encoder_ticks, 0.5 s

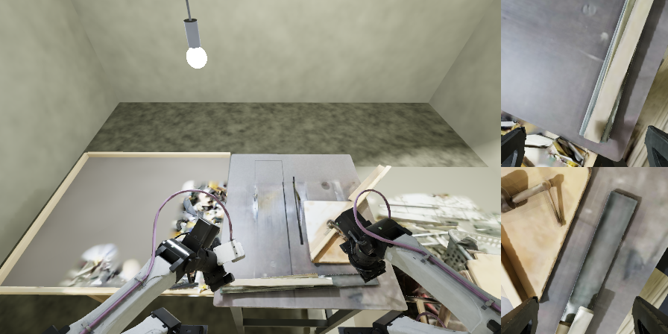R joints 26 70 54 -73 15 93, 187 -266 137, 14 -21 -97, -92 -40 -4, 64. L joints -31 60 43 -49 17 32, 175 146 132, 17 -45 -88, -92 -39 2, 83. Camera -84 65 869, 68 1 -73, 1 -100 -1
2345,2842,2664,1221,2215,3101,64,1694,2734,2532,1493,2245,2409,83

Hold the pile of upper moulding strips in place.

2336,2900,2583,1299,2173,3284,64,1594,2841,2480,1659,2292,2480,82
